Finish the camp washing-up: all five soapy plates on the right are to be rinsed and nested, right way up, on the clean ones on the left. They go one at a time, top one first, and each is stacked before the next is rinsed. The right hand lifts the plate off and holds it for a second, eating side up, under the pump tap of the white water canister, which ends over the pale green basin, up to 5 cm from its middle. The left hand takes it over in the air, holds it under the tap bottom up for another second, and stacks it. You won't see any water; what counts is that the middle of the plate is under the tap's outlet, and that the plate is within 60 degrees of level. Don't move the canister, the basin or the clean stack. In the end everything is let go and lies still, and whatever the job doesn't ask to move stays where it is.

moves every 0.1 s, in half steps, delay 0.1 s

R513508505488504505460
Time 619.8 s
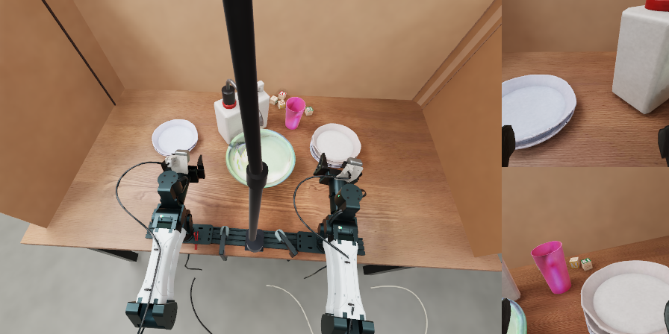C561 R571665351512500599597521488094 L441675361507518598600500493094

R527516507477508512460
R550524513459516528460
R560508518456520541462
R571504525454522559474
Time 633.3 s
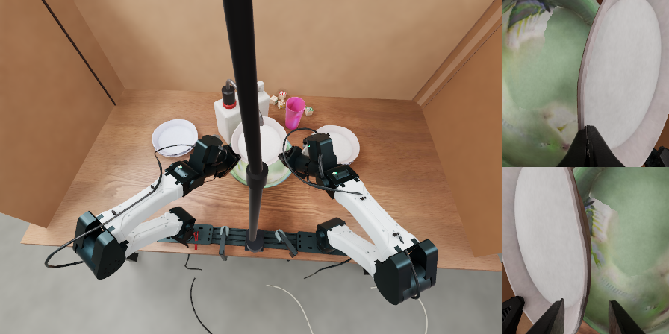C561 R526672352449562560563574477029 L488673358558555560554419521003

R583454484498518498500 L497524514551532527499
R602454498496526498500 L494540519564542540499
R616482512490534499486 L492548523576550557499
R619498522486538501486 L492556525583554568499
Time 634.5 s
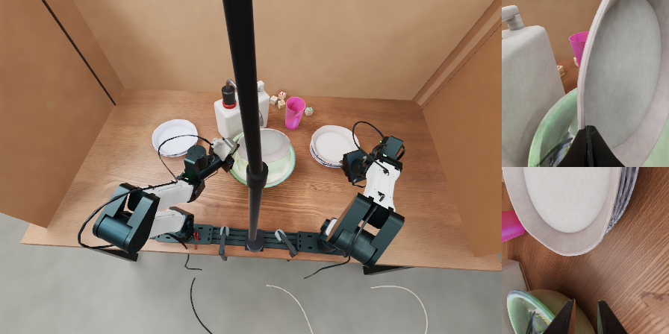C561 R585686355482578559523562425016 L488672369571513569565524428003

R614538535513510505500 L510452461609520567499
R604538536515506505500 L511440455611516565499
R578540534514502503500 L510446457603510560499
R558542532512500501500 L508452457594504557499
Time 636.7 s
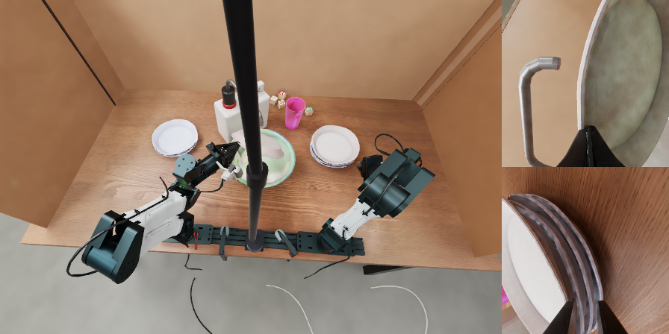C561 R609703364484572567513569429016 L489656358577489563519598494003

R462502520500486500500 L397456518480496480499
R460502520500486500500 L381452516467496471499
R462502518498488500500 L374444511460496464499
R463502516498488500500 L372450507449492451499
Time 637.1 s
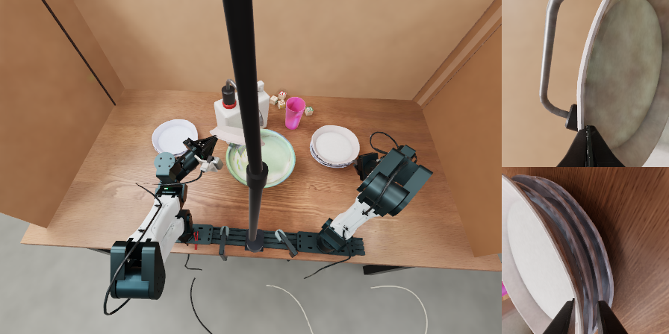C561 R604703366480572566517569430016 L468652363567490573530594486003

R465500514498488500500 L372466505438488440499
R471500511498490500500 L380488506430482423499
R473500511498492500500 L384502510427476411499
R479502506498494500500 L395522517426470401499
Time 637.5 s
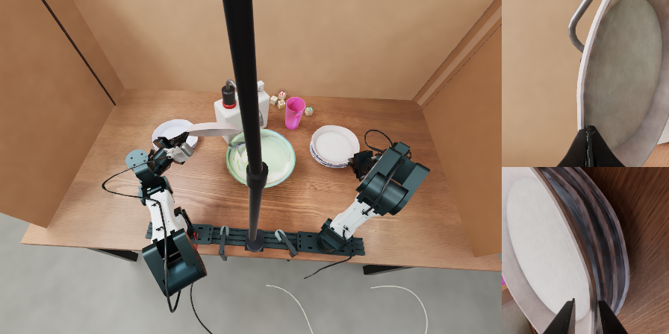C561 R600703368477572565521569431016 L445651366553497585560572465003

R482504504 L402528520432464400499
R488506501 L408536523434458400499
R488508501496498502500 L408540527434452402499
R490506501 L409544533434448406499
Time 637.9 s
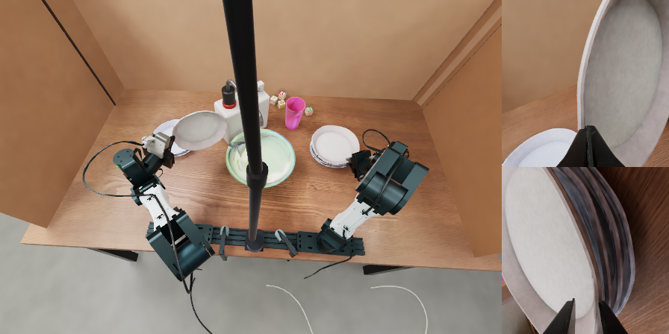C561 R599703369476572565522569431016 L431661370539512591590513459003

R490506503 L409546535433444410499
R490502503 L411548539429444415499
R490502503 L412546543425446419499
R490502503 L417544553424450425499
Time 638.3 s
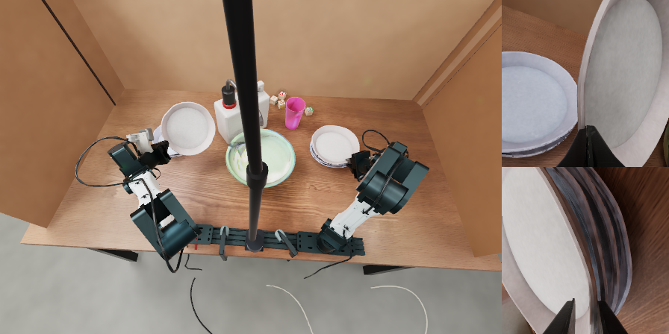C561 R599704369475573564521569431016 L419676375529538588588453492003

R492502503 L420544560425452429499
R494502503498498500484 L432550563429458439499
R498502500498500500484 L442554562434464446499
L459552548454474462499
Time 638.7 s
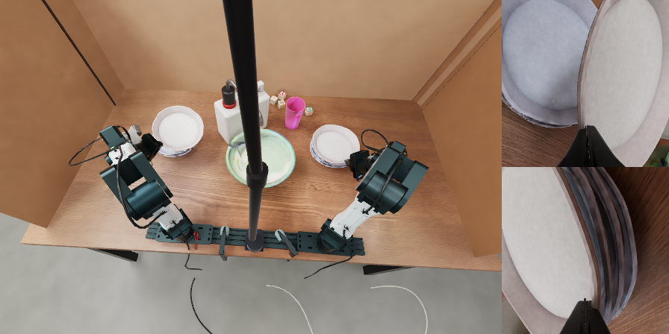C561 R597704369474572564522569431003 L408689383532564570560429538003

L468546539470480477499
R502502498 L480538524485488487499
L486530518493492495499
L489526513
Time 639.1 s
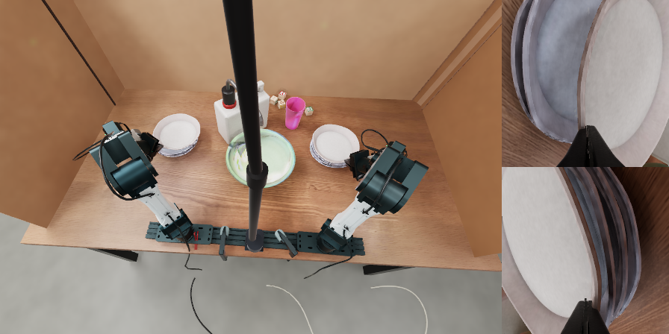C561 R597704369474572564522569432003 L405700387535572560546431556003

L493528509
L502534500
L503536494495500494499
L504526496497500494499
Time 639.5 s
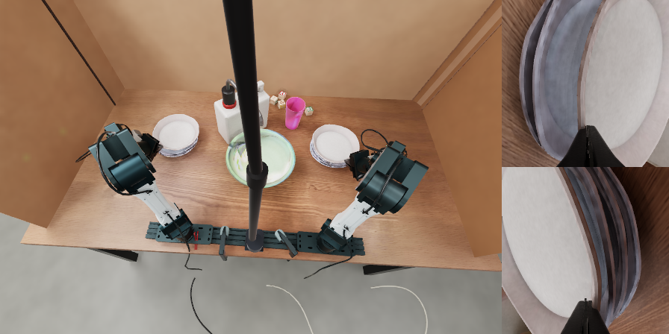C561 R597704369474572564522569431003 L403704389533571562546431555003

L502520498
L504516496
L503514494495498494499
L503512494496498496499
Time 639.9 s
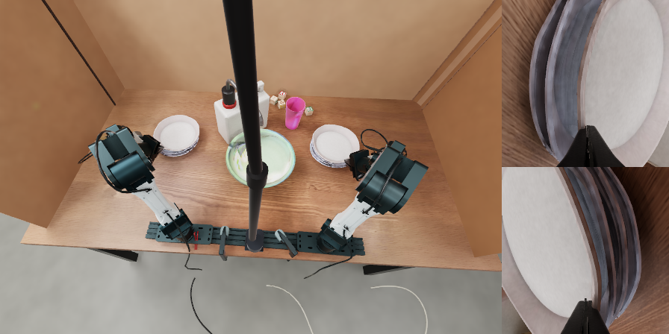C561 R597704369474572564522569431003 L403705389534571562546430555003

L503510494
L503510494
L501510494
L502508496
